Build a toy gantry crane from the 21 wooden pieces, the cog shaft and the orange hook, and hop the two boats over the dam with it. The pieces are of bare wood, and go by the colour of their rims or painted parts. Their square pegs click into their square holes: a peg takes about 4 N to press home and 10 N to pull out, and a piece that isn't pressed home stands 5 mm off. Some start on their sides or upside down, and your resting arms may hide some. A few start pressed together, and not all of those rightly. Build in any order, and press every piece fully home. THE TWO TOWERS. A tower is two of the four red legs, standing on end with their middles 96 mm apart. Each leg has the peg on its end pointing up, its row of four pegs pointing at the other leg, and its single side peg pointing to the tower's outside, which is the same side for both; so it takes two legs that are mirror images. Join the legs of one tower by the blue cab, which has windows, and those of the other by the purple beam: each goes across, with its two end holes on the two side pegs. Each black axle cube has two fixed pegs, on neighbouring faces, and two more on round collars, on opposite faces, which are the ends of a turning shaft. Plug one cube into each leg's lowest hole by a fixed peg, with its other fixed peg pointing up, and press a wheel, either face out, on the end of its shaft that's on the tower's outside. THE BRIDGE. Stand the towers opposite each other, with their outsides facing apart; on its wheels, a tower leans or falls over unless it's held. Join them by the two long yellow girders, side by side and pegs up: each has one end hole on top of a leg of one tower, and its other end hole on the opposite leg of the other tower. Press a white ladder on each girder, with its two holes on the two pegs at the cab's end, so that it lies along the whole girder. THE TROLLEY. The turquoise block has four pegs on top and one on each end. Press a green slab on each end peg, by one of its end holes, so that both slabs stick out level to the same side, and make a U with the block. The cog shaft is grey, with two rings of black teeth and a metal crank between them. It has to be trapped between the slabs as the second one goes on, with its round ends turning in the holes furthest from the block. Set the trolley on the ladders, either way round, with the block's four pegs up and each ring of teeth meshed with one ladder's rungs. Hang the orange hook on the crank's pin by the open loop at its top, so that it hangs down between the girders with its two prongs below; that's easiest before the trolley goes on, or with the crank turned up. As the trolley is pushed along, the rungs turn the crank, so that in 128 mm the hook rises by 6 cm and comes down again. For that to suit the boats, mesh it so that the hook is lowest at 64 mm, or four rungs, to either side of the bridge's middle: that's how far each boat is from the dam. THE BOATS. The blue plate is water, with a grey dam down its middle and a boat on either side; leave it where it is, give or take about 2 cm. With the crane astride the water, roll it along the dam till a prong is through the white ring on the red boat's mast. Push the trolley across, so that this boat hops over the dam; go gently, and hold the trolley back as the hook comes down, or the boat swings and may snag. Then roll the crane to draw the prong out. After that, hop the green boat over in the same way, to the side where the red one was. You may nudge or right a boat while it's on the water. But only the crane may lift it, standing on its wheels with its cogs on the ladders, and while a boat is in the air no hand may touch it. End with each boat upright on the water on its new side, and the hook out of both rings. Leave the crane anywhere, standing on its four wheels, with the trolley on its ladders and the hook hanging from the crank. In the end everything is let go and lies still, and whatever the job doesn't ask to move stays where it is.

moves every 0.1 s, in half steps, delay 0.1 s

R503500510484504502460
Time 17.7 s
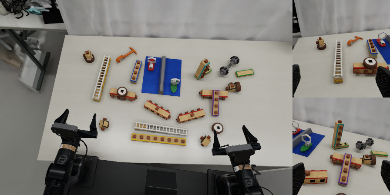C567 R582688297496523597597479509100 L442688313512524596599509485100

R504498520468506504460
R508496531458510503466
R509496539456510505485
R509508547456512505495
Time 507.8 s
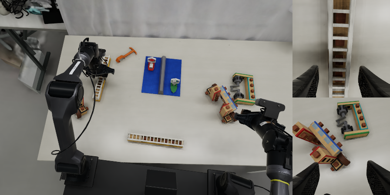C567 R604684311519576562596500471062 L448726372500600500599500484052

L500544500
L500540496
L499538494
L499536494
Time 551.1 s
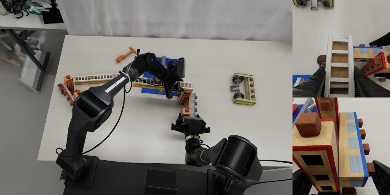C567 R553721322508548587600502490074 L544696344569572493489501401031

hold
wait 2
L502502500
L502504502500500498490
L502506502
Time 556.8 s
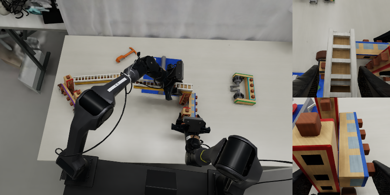C567 R553721322508548587599502490074 L543702345569572492490499400051

L502488500
L502490500
L502492500
L502496500
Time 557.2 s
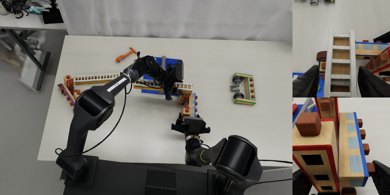C567 R553721322508548587599502490074 L543701345570571493490499400051

hold
hold
L486482502
L468468504
L455454507
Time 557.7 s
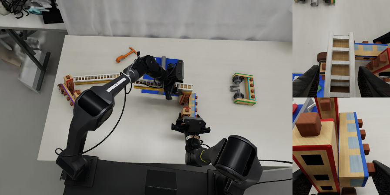C567 R553721322508548587599502490074 L543700345570571493490501401051

L443454511
L431448516498498500500
L424438523500496500500
L413428528502494500500
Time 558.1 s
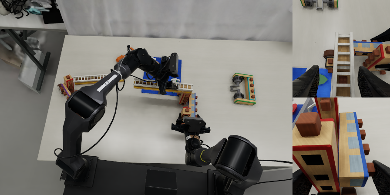C567 R553721322508548587599502490074 L534688348571570496491503400051

L405424531504492500500
L408450541504490504500
L415476546505490506500
L423496547503492508500
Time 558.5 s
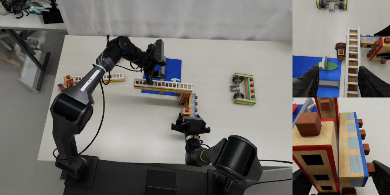C567 R553721322508548587599502490074 L520677355572570503497508400051

L425512549503492508500
L426520553505492509500
L426530555505492509500
L426534553503492510500
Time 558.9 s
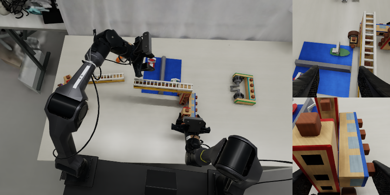C567 R553721322508548587599502490074 L509677364568572511503512401051

L423540551501492510500
L423542551501492510500
L421540547501492512500
L421540545501492512500
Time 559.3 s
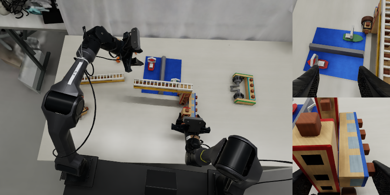C567 R553721322508548587599502490074 L497681372564575517507516401051

L418538544501494510500
L416540542499494510500
L414540538499492510500
L415540534499492510500
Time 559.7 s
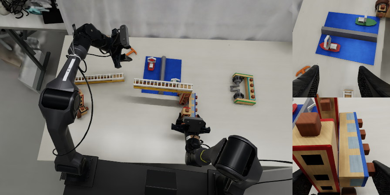C567 R553721322508548587599502490074 L486684379560577522511519402051

L415540530499494510500
L413540528499494510500
L410540526497494510500
L410540524497492510500
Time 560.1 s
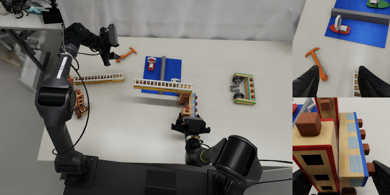C567 R553721322508548587599502490074 L471689385554580527515522404051

L410540520497492510500
L409540516497494510500
L409544512495494511500
L410550508493494509500
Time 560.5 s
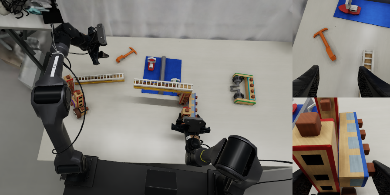C567 R553721322508548587599502490074 L457693389548582530518524405051

L414554506493496509500
L454568489486502504500
L493580475482508500500
L520588463477510497500
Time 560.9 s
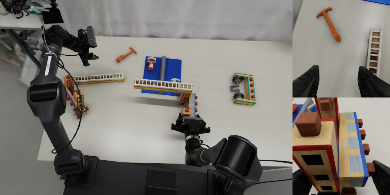C567 R553721322508548587599502490074 L447700389545585528519521404051

L537590457475512495500
L545584457475512495500
L544572461479510494500
L537560468483508494500
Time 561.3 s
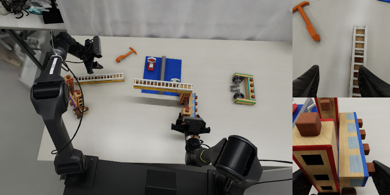C567 R553721322508548587599502490074 L452710383547587516513511401051

L531552472487506493500
L526546477487504493500
L524542481489504495500
L520538484489502495500
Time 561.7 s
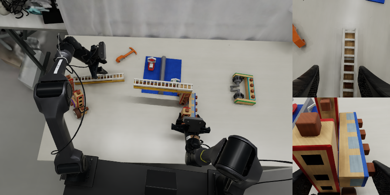C567 R553721322508548587599502490074 L456716379548587510510506401051

L518534484491502495500
L516532484491502495500
L514532484492502497500
L516532484492502497500
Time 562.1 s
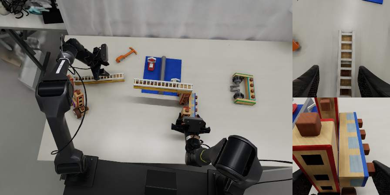C567 R553721322508548587599502490074 L459719378549587508509504401051

L514532484492502497500
L511528487492502497500
L507522489494500497500
L507518489494500497500
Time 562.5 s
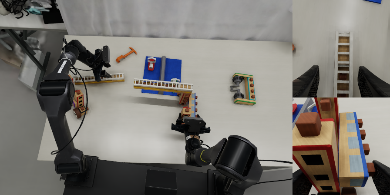C567 R553721322508548587599502490074 L460721377549587507508503400051

L505518489494500497500
L505516491494500497500
L505516491494500497500
L505514491496500496500
L503510492
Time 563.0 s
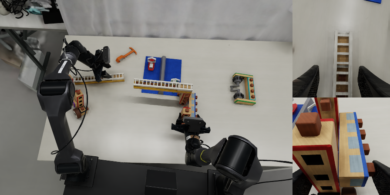C567 R553721322508548587599501490074 L460722377550586506509501400051

L502504496
hold
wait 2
L508516503
L514528502
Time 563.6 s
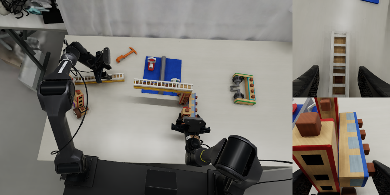C567 R553721322508548587599501490074 L461723376551586505509501400051

L518536502
L516526500
L514520500
L512516503
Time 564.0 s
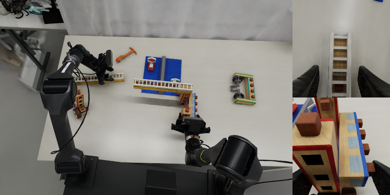C567 R553721322508548587599501490074 L463728376551586505509500400051

L510518503
L510518501
L508512499
L508512499
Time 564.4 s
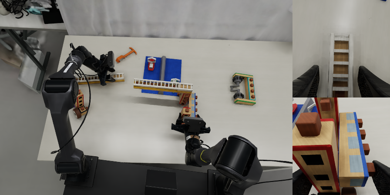C567 R553721322508548587599501490074 L464730377551586505509501400051

L510512499
L508510499
L506508499
L504506500
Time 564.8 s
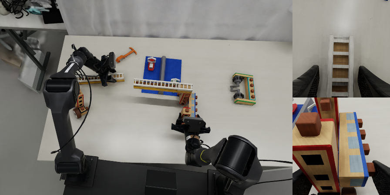C567 R553721322508548587599501490074 L465732377551586505509501400051

L504504500
L504504500
L502502500500500502460
L502502500500500502460
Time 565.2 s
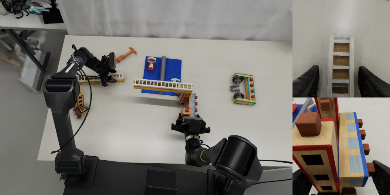C567 R553721322508548587599501490074 L466732377551586505509501400044

L502500500500500500464
L502500500500500500470
L502502498500500502470
L502500500500500502470
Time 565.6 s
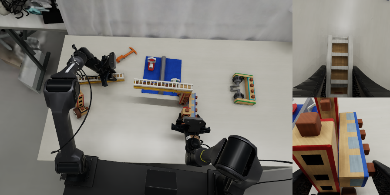C567 R553721322508548587599501490074 L466732377551586505509501400031

hold
hold
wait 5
L498476502
L497452506504500500490
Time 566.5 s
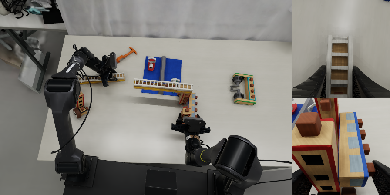C567 R553721322508548587599501490074 L466732377550586505509501400031

L497424523512502499490
L499396540522502498490
L499372559532500498490
L497362565538498498490
